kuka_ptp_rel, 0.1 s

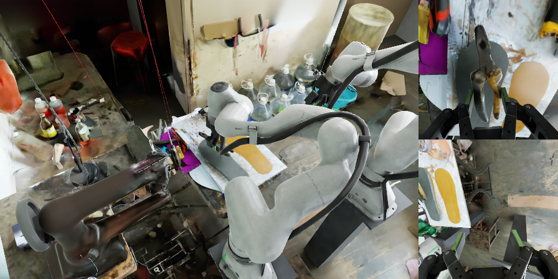R joints 27 -27 -36 -162 14 139 -14, 364 -270 180, 5 41 -91, 0 -91 -41, 90. L joints 79 -69 -96 -134 -78 107 12, 456 153 77, -2 0 -100, 34 -94 -1, 56. Camera -266 591 1173, 55 -30 -78, -47 -88 1

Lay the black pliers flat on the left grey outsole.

R: GRIP(90.8)
L: PTP_REL {A1 -1.67, A2 0.39, A3 0.16, A4 -1.81, A5 -0.22, A6 0.33, A7 1.88}
L: GRIP(40.3)
